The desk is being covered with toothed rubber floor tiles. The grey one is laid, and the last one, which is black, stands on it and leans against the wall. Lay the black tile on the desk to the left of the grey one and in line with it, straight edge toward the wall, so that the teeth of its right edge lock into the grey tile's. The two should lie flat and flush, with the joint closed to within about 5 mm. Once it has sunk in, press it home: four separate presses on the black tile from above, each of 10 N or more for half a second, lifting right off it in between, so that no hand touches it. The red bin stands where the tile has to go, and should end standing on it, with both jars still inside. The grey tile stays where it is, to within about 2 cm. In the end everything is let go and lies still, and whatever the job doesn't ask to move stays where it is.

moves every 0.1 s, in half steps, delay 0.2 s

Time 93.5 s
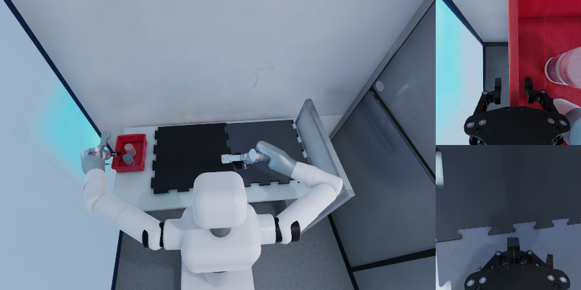C555 R534784414459585532489460591000e626717349 L355801435494582557599500511032e395719331

R500496502
hold
hold
hold
hold
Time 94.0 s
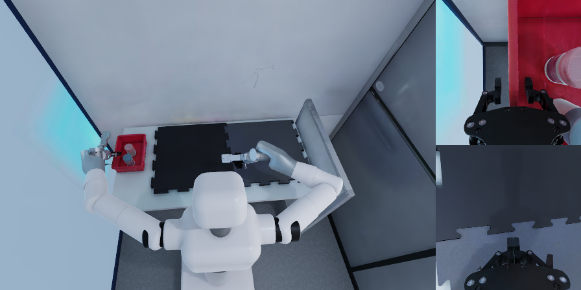C555 R534784414459585533490460591000e626717349 L355801435494582557599500511032e395719331

L500500500500500500467
L500500500500500500467
L500500500500500500479
L500500500500500500488
L500500500500500500488
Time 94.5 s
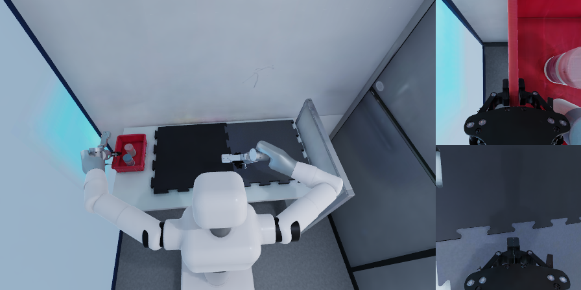C555 R534784414458585533489460591000e626717349 L355801435494582557599500511012e395719331

L500500500500500500488
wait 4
R500500500500500500540 L500486500
R500500500500500500540 L500474500
R500500500500500500540 L500452500
R500500500500500500540 L502436502
R500500500500500500529 L537440510
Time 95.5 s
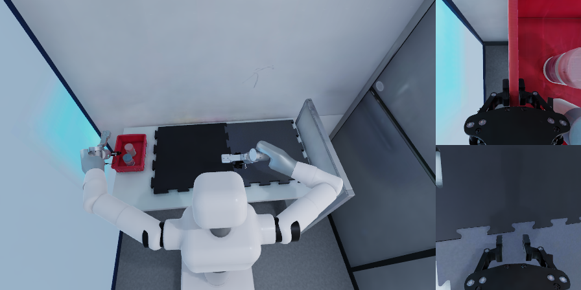C555 R534784414458585533489460591028e626717349 L355799435494582556599500510012e394718330

R500500500500500500517 L573456517
R500500500500500500505 L607472521
L613478519
L615486517
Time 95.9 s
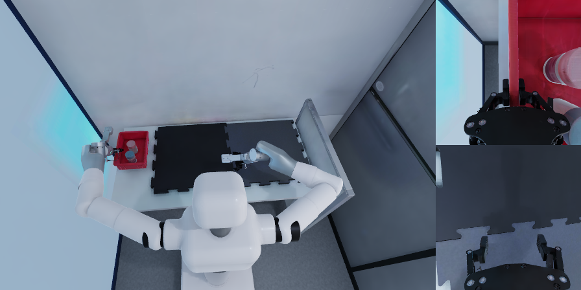C555 R534784414458585533489460591069e626717349 L364790435492583556599501512012e392714325

L615488517
L615492515e504518504
L615494515e505520512
L619496518
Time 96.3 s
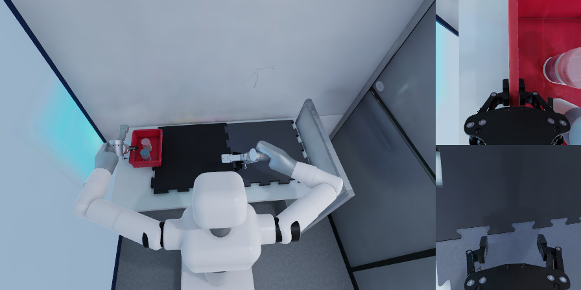C555 R534784414458585533489460591070e626717349 L383789437493582556599501512012e391714323

L617494518
L607494517
L597498514
L577504513
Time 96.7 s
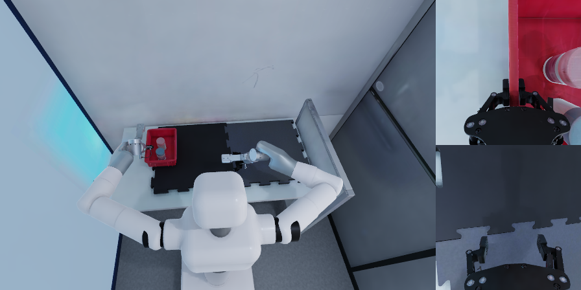C555 R534784414458585533489460591070e626717349 L407789440493582556599501511012e393717327

L567508512
L538516508
L518522505e506520506
L502520502e504518500
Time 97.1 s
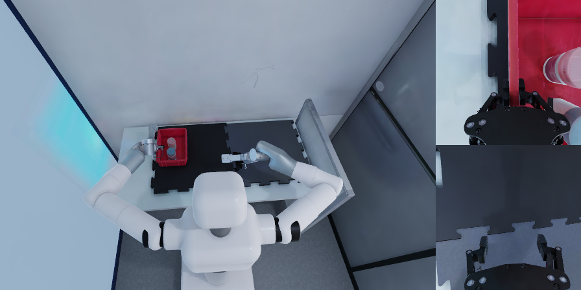C555 R534784414458585533489460591070e626717349 L422791442493582557599501511012e396719332

L502516502
L504508506
L504508504
L504504502
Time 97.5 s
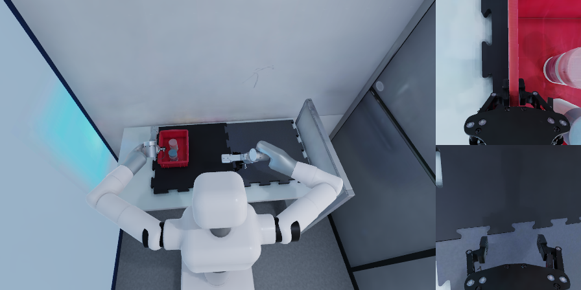C555 R534784414458585533489460591070e626717349 L422795442494582557599500511012e396722333

hold
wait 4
L502502500500502500524
L502502500500502500524
L502500500500500500520
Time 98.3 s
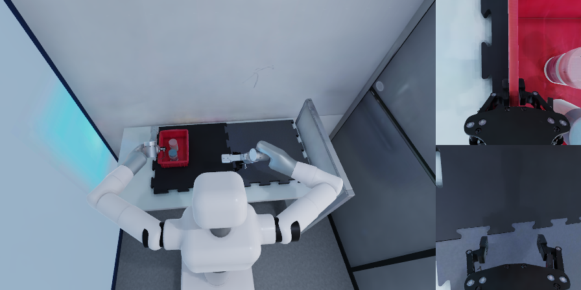C555 R534784414458585533489460591070e626717349 L422796442494582557599500511013e397722333

L500500500500500500505
hold
hold
hold
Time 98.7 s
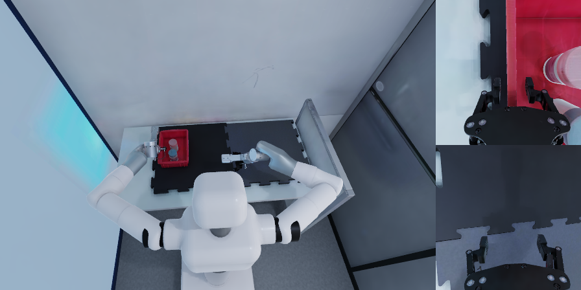C555 R534784414458585533489460591070e626717349 L423796442494582557599500510034e397722333

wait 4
L499488492
L501474484
L504454474
L506440470
L504430466
L506424462
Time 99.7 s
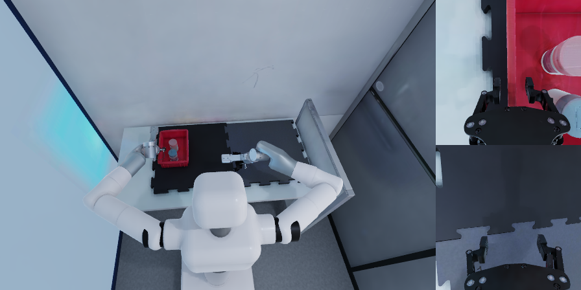C555 R534784414458585533489460591070e626717349 L423791438494582556599500510034e394720330

L506430468
L506440474
L503456482
L503466488
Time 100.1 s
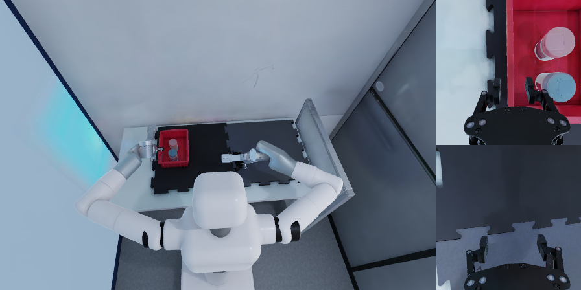C555 R534784414458585533489460591070e626717349 L424780431494582557599500510034e391716323

L502482494
L500490500
L500494500
L500494500
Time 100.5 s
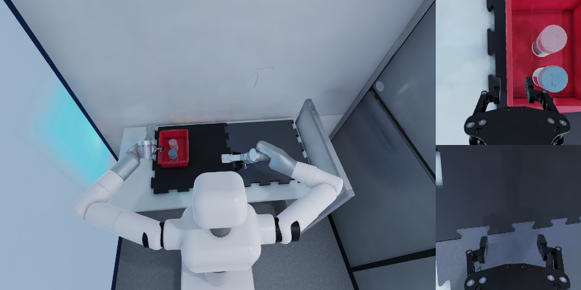C555 R534784414458585533489460591070e626717349 L424774428494582557599500510034e390715321

L500494502
L500494502
hold
hold
hold
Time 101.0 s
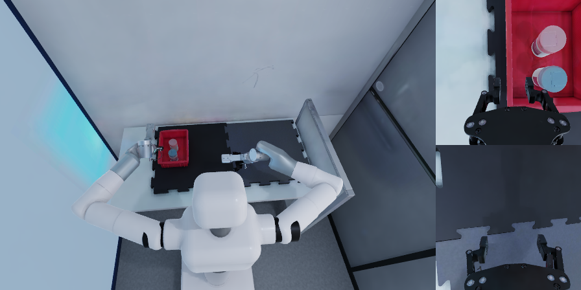C555 R534784414458585533489460591070e626717349 L424773428494582557599500510034e390715321

hold
hold
hold
hold
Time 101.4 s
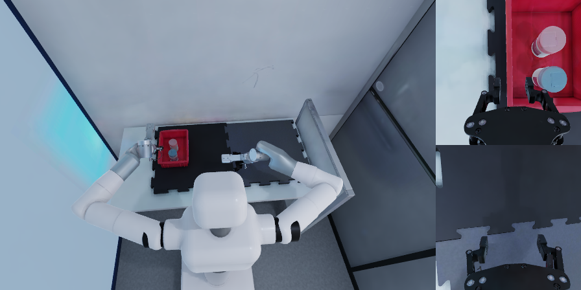C555 R534784414458585533489460591070e626717349 L424773428494582557599500510034e390715321

hold
hold
hold
hold
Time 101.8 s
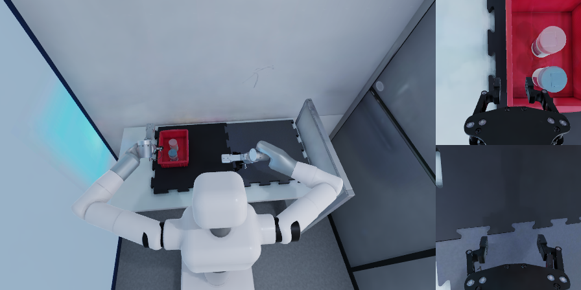C555 R534784414458585533489460591070e626717349 L424773428494582557599500510034e390715321

hold
hold
hold
hold
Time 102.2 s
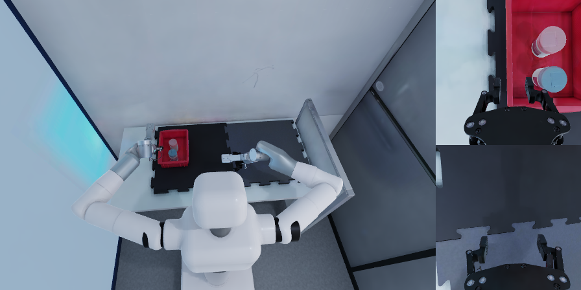C555 R534784414458585533489460591070e626717349 L424773428494582557599500510034e390715321

done
